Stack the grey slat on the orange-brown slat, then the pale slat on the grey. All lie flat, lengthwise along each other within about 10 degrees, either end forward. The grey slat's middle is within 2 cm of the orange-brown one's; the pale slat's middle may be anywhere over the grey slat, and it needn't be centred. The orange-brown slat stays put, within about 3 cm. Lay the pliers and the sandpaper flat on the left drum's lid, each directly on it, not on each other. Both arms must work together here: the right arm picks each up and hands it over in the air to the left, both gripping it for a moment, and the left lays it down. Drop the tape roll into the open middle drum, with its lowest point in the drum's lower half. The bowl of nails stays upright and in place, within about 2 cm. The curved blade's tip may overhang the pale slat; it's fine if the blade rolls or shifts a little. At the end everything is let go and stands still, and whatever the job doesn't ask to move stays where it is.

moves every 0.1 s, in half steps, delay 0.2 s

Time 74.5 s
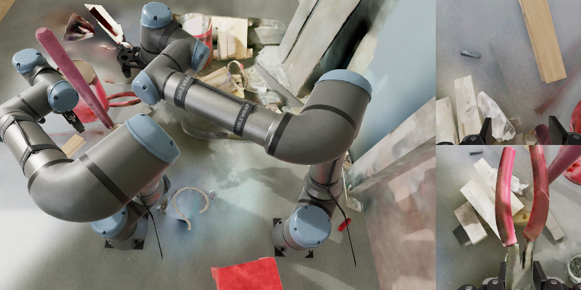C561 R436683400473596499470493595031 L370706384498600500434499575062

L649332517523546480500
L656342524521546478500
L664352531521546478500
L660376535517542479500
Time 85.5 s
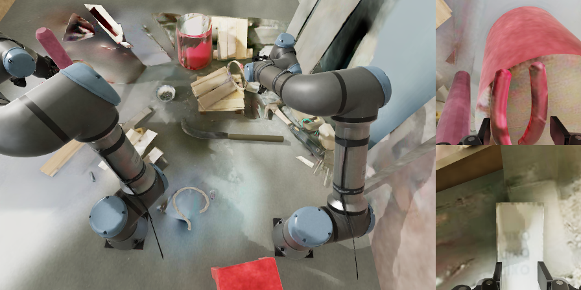C561 R553757472484599505529500596039 L350705431528592527456487589064

R500498500500500500461
R500500500500500500461
hold
hold
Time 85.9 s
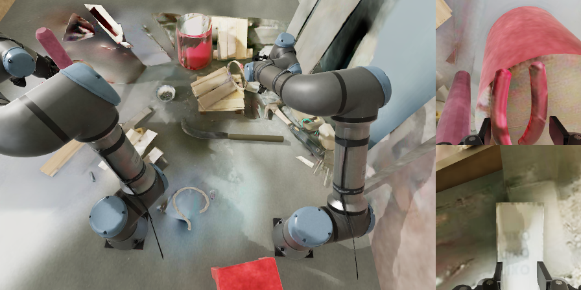C561 R553756472484599504529500596039 L350704431528592527456487589064

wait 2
R500484500 L500488498
R500470500 L497474496
R500440500 L495450493
R500416500 L490428490
R490396510502502502490 L497424505501510496500
R477382518502504502490 L505428519501520494500
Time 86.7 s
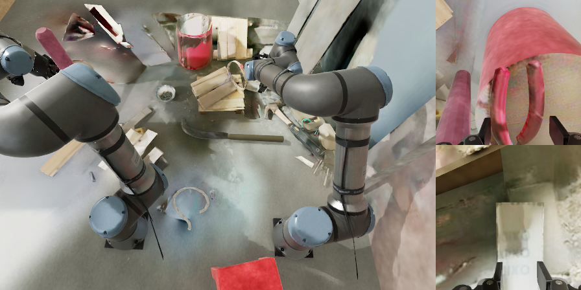C561 R553752472484599504529500596039 L349701431528592527456487589064

R455358536504510501490 L525442553500540486500
R433338550504512501490 L542456580499556480500
R417322559506516501490 L574460599496568476500
R404312565506516501490 L599460607496576476500
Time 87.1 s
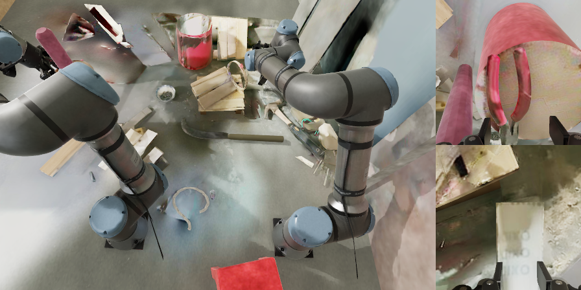C561 R550738475483598506531500595039 L350692434534591524465489593064

R388312558506516501490 L634456597492572479500
R374314548506514501490 L661452586491568483500
R353330521504510499490 L682448568490560488500
R337348497502506500490 L694444556490554491500
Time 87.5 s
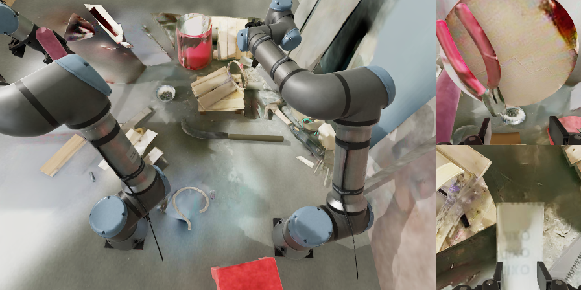C561 R538715483484598510537497593039 L362687447548587509493493600064

R320380468 L702442545493546495500
R308406444498502498490 L707442536495540497500
R300428425 L710442529498532500500
R296442411499500496490 L711442525498528502500
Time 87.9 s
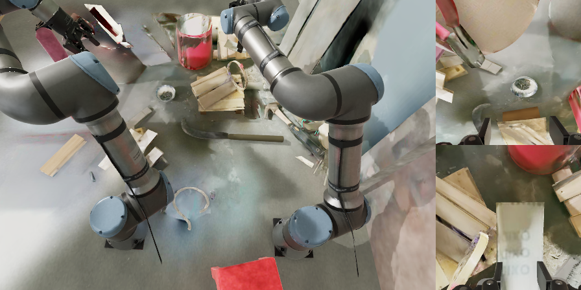C561 R518699482484598510540497592039 L386681454551586495515496599064

R293450404 L713444522500526502500
R292452402 L713446522500526502500
R294448401 L696450521502526502500
R294446401 L680456522502524502500
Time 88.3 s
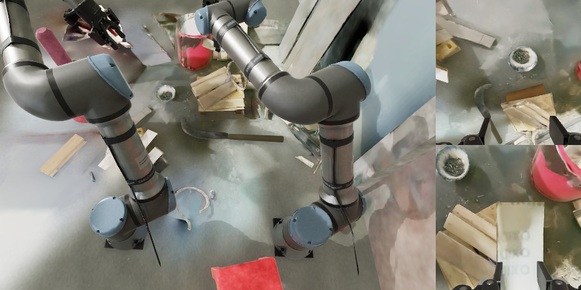C561 R493692472486598510540497592039 L411674457550586489527497596064

R308444409 L645468520502520500500
R321446415 L616474517500516500500
R354456432 L577484511500512500500
R383466445 L548490506500508500500
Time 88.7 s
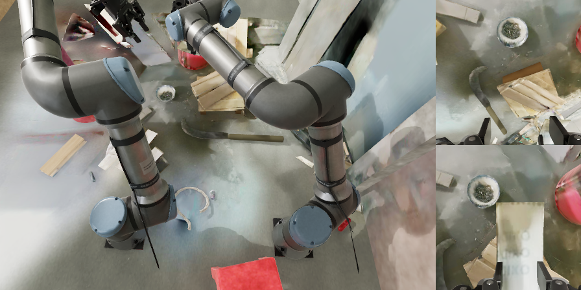C561 R469685461486598510540496592039 L431669460548586485536496593064

R423478463 L527494502
R451486476 L514498500
R473494486 L508498501
R487498494 L504500499
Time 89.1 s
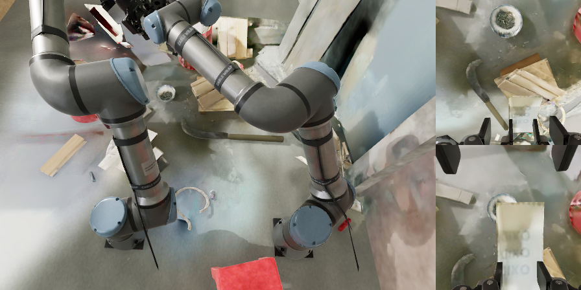C561 R456681455486598510540496592039 L436668460548586483539496592064

R493500497
hold
hold
hold
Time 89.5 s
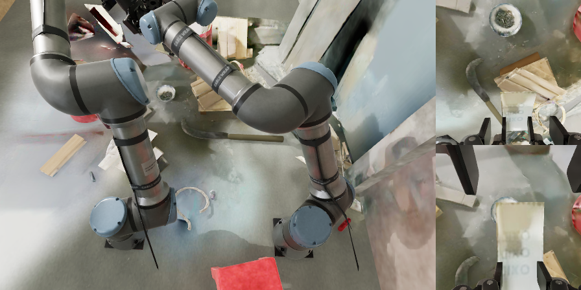C561 R455681454486598510540496592039 L437668460548586483539496592064

L508516499
L515532495
L525552492
L533564488
L534564488
L533562488
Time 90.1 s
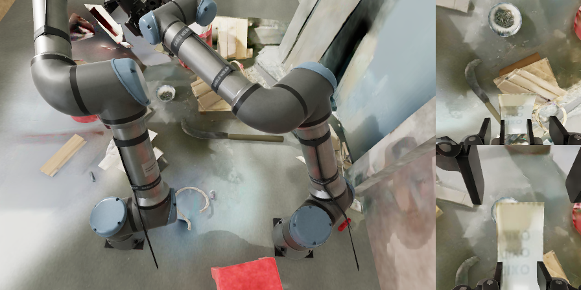C561 R454681454486598510540496592039 L439672460547586483539496592064

L527550489
L523542490
L517532493
L513524494
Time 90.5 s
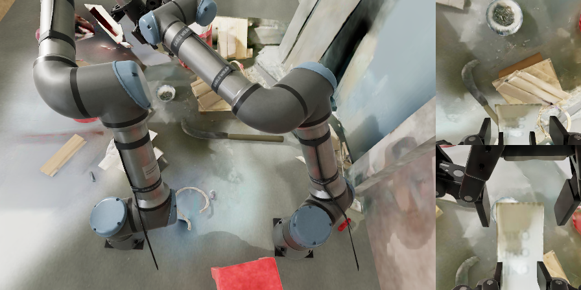C561 R454681454486598510540496592039 L443679459547586483539496592064

L509516494
L506510497
L504506497
hold
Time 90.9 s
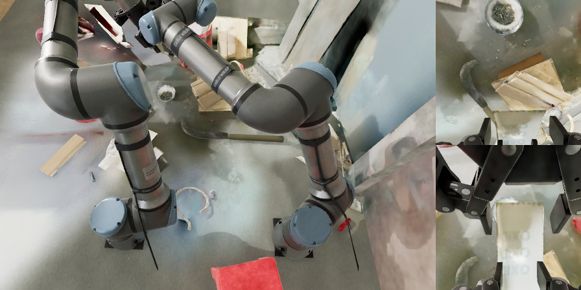C561 R454681454486598510540496592039 L444682458547586483539496592064

hold
L500500498500500500460
L500500498500500500460
L500500498500500502460
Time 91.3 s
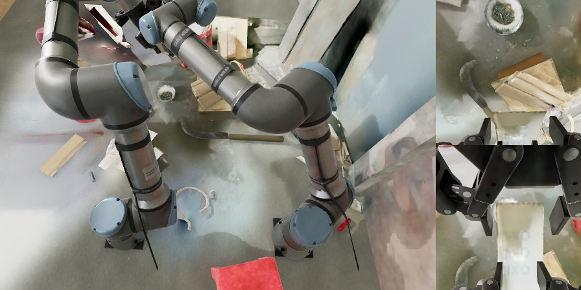C561 R454681454486598510540496592039 L444682458548586483539496592064

hold
L500500500500500500460
L500500500500500500460
L500500500500500500460
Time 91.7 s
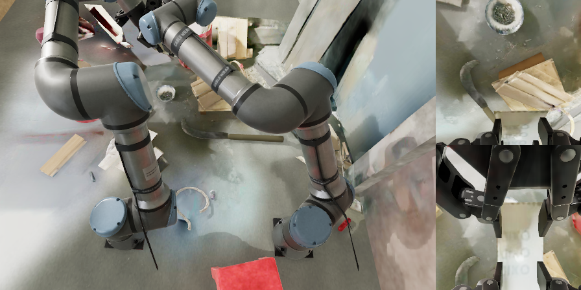C561 R455681454486598510540496592039 L444682458547587483539496592039

L500500500500500500460
L500500500500500500460
hold
R500500498498498500524
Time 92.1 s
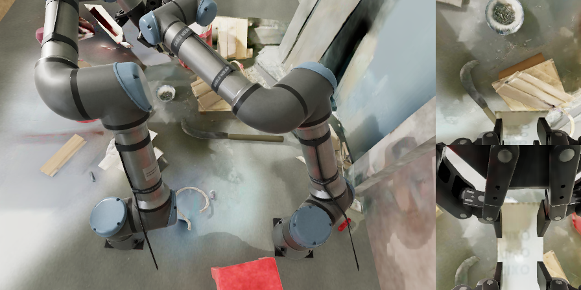C561 R455681454486598510540496592039 L444682458547587483539496592039

R500500498498498500524
R502488498498498500524
R502478498500500500524
R505458495500500500524
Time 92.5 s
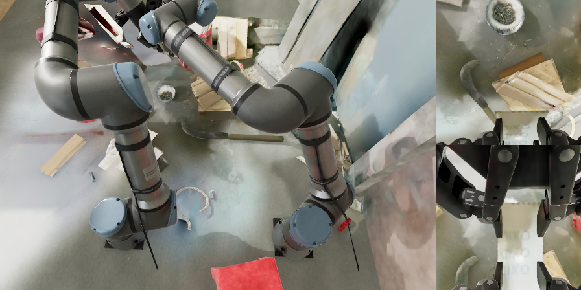C561 R455681454486599510539496592039 L444682458547587483539496592039

R508440497500500498510
R513424494 L484500501
R517414493 L467500499
R535424494 L435498497500498500490
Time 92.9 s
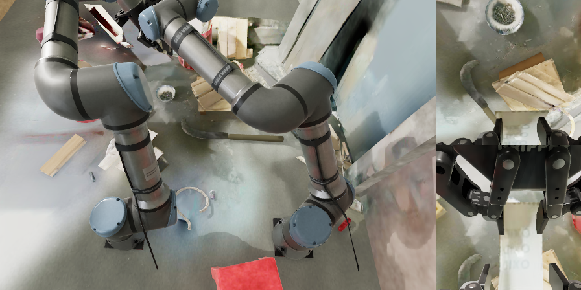C561 R455675453486599509539497592063 L444682458547587483539496592039

R554432493 L406498496500494500490
R558446494 L367498494500490500490
R556454495 L337498493500488502490
R542468497 L308500490500482500490
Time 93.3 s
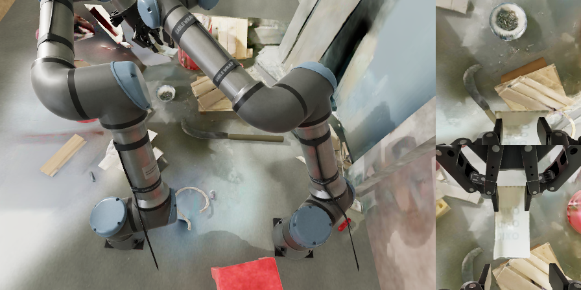C561 R459666452487599509539497592063 L436682458548587484538496592039

R528482499 L287504488502478500490
R516492499 L275508488502472500490
R508496501 L268512485504470499490
R504498501 L267518481506466499490
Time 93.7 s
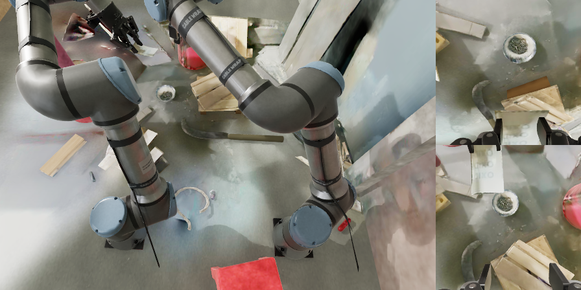C561 R464663451486599509539497592063 L413682457549587488531496595039

L267526479506462499490
L265530477508460499490
L266532475508458499490
L268528473510456500490
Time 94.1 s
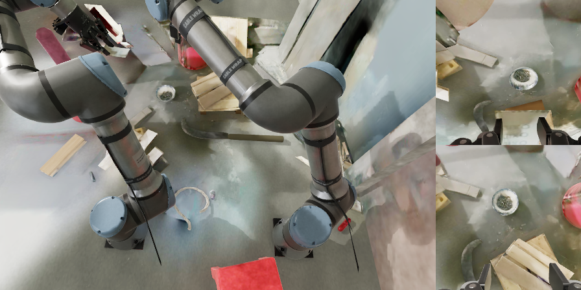C561 R464663451487599509539497592063 L385685455550587497516494598039

L272524472510456500490
L307528474508462501490
L340534477508468501490
L392550484504478501490
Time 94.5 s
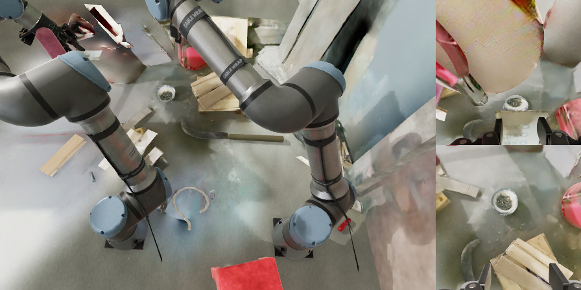C561 R465662452487599509539497592063 L357688452549587510499489599039

L433566489502486500490
L464566494502492500490
L483564497
L491552497
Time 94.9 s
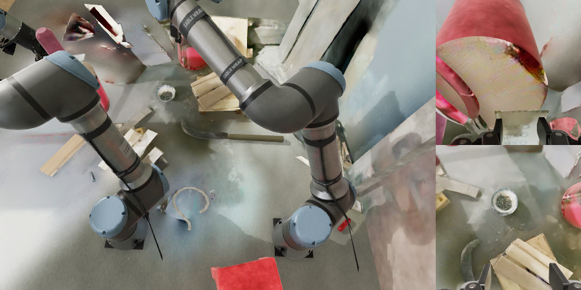C561 R465662452487599509539497592063 L345694450548586516490488599039

L496542499
L498528500
L498518500
L500510500
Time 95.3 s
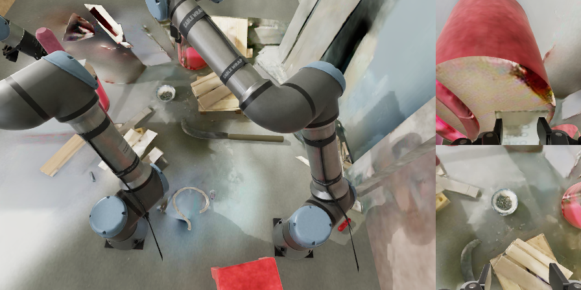C561 R465662452487599509539497592063 L344699450548586517489487599039

L500506500
hold
hold
L500502500500500500519
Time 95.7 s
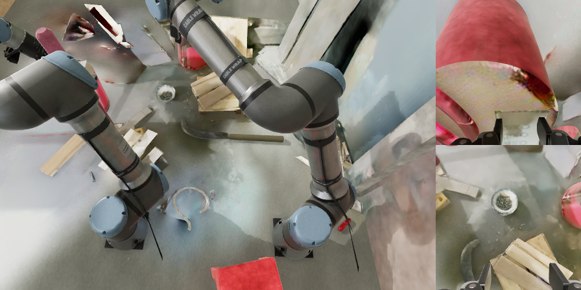C561 R465662452487599509539497592063 L344701450548586517489487599039

L500500500500500500519
L496486499500500500519
L491470497500500500519
L485440494500500500519
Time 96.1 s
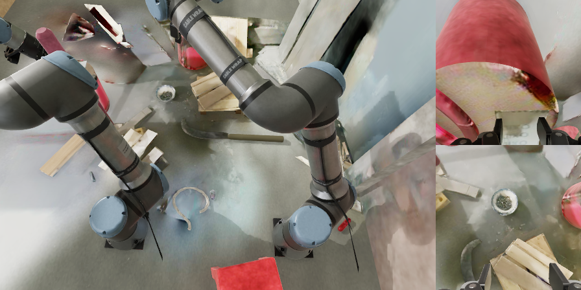C561 R465662452487599509539497592063 L344701450548586517489487599039

L477410494500500502506
L470384491
L466368490
L468378489
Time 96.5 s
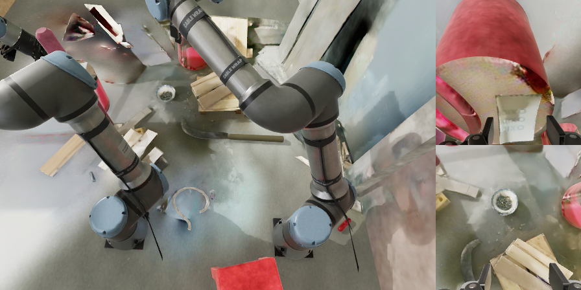C561 R465662452487599509539497592063 L342694449548586517489487599058

L472392491
L481424493
L487450496
L494472499
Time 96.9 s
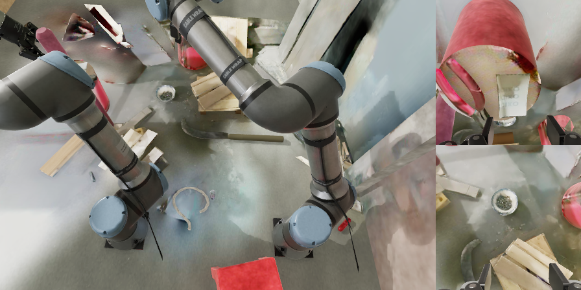C561 R465662452487599509539497592063 L338680448548586516489487599058

L496484499
L498490500
L498492500
L498494500
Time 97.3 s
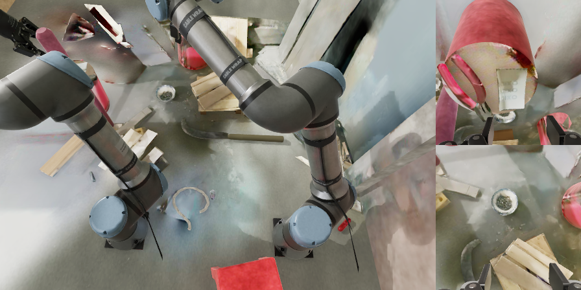C561 R465662452487599509539497592063 L338677448548586516489487599058

hold
hold
hold
hold
